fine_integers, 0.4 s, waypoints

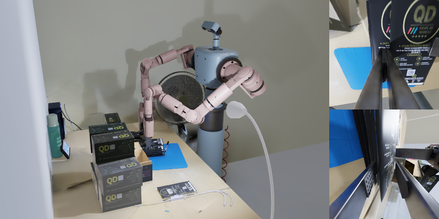R 478 34 65, 20 91 -36, 7 35 93, 34. L 481 124 75, 0 0 -100, -22 -97 0, 0. Camera 947 1676 890, -32 -88 -34, -94 34 0
47803,3449,6514,2647,24800,16984,3395,48058,12431,7459,31173,-3513,18,0

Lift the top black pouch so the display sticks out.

47877,3456,6768,2703,24710,16898,3000,48180,12913,7973,31152,-3510,-24,0
